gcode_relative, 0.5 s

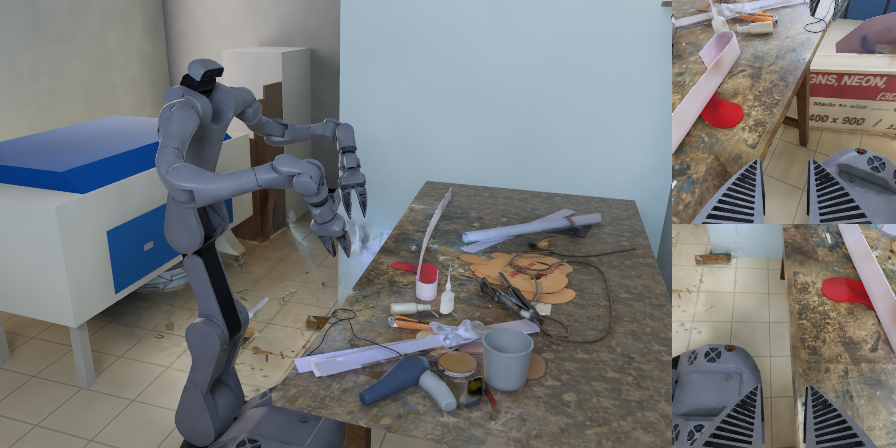R 383 -105 126, 8 50 -86, 99 1 10, 40. L 312 235 136, 36 -57 -74, -89 -44 -10, 44. Base. Camera 1012 -1703 848, -35 87 -34, 93 37 0

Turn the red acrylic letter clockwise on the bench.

T1 G91 G1 X0.0 Y0.0 Z0.0 A0.0 B0.0 C0.0 S40.0
T2 G91 G1 X0.0 Y0.0 Z0.0 A0.0 B0.0 C0.0 S43.3
M100 (base) 23.6 6.4 0.0
